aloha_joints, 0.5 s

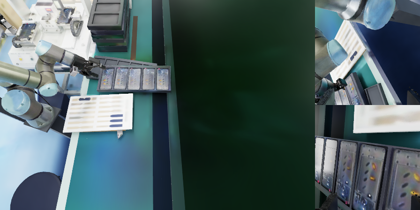R joints 40 -93 151 -194 -104 -80, 337 -538 117, 26 -67 -69, -31 62 -72, 88. L joints 55 -98 116 -124 -139 -19, 335 -69 292, -29 -71 -65, 24 60 -76, 88. Camera -120 -1033 915, 40 12 -91, 31 -95 1
[0.957, -1.706, 2.025, -2.164, -2.419, -0.339, 1.00, 0.706, -1.621, 2.637, -3.383, -1.813, -1.391, 1.00]

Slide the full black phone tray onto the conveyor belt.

[0.957, -1.708, 2.024, -2.164, -2.419, -0.340, 1.00, 0.798, -1.570, 2.688, -3.508, -1.913, -1.300, 1.00]
